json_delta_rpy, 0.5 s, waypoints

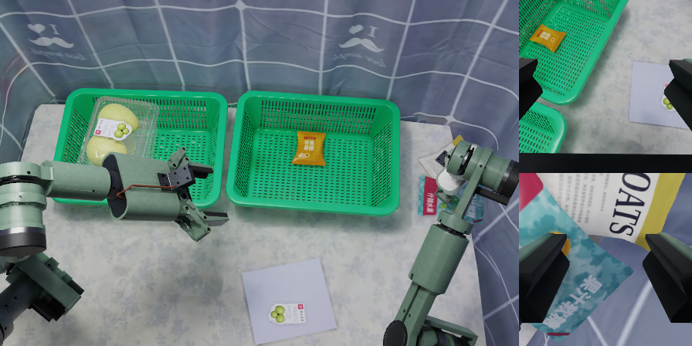R 552 -447 35, 31 -32 -90, 62 -65 45, 48. L 395 42 284, 24 -67 -70, -94 -34 0, 74. Camera 17 -39 1180, 42 1 -91, 3 -100 0

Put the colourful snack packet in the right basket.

{"right": {"position": {"x": -26.0, "y": -0.5, "z": -2.2}, "rotation": {"roll": -0.1, "pitch": 0.2, "yaw": 3.5}, "grip": 0.67}, "left": {"position": {"x": 0.3, "y": -1.9, "z": -1.5}, "rotation": {"roll": -0.1, "pitch": 0.0, "yaw": 0.1}, "grip": 0.99}}
